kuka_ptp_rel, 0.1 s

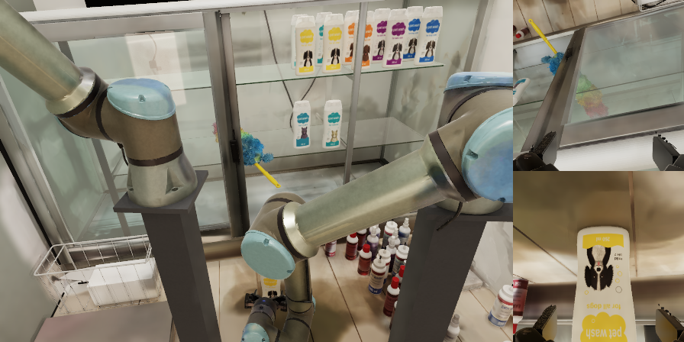R joints 167 37 57 -206 -151 66, 199 108 122, 89 -1 -45, 1 100 0, 88. L joints 72 -126 112 -103 -82 -15, 374 364 1096, 46 0 -89, 1 100 1, 88. Camera -566 2 1048, 86 14 -48, 12 -99 -6

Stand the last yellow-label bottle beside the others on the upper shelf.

R: PTP_REL {A1 -0.58, A2 0.57, A3 -1.01, A4 -0.48, A5 0.24, A6 -1.08}
